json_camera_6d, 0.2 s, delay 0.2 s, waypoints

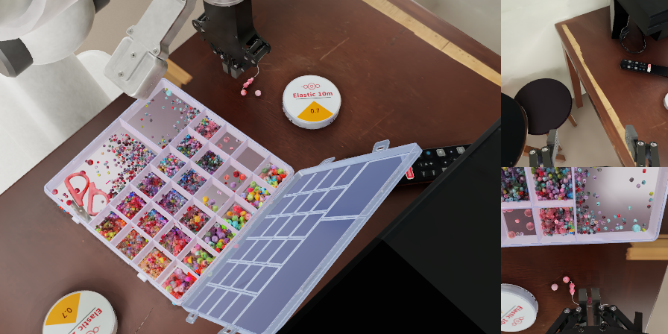R -19 -119 653, 4 40 91, -78 -56 28, 5. L 233 -421 519, 36 91 20, -90 40 -19, 71. Camera 555, 0 -46 -89
{"right": {"position": [-0.019, -0.119, 0.653], "rotation": [-0.621, 0.727, -0.294, -0.783, -0.556, 0.280], "gripper": 0.005}, "left": {"position": [0.233, -0.421, 0.519], "rotation": [0.255, 0.104, -0.961, -0.896, 0.400, -0.195], "gripper": 0.071}}

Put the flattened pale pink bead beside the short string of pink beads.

{"right": {"position": [-0.021, -0.112, 0.668], "rotation": [-0.622, 0.726, -0.294, -0.782, -0.558, 0.277], "gripper": 0.000}, "left": {"position": [0.233, -0.421, 0.519], "rotation": [0.255, 0.104, -0.961, -0.896, 0.400, -0.195], "gripper": 0.071}}
